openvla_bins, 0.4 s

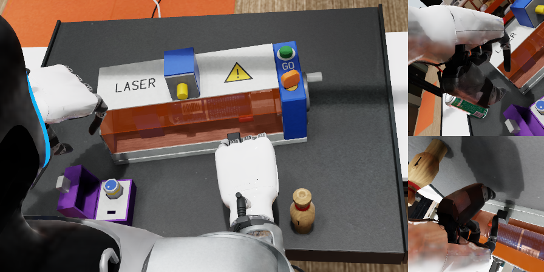R 53 49 815, 13 0 99, -29 -96 3, 34, tips 11 78 184, 0 128 183, -11 83 117, -28 85 117, -46 87 119. L -171 5 753, 6 52 85, -71 62 -33, 32, tips 6 -79 184, -4 -128 181, -16 -83 118, -33 -83 117, -51 -87 118. Camera 740, -16 -56 -81

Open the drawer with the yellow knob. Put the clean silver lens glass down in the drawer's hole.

122 118 117 121 122 101 84 128 128 128 128 128 128 128 128 128 128 128 128 128 128 128 158 145 137 135 121 132 98 128 128 128 128 128 128 128 128 128 128 128 128 128 128 128
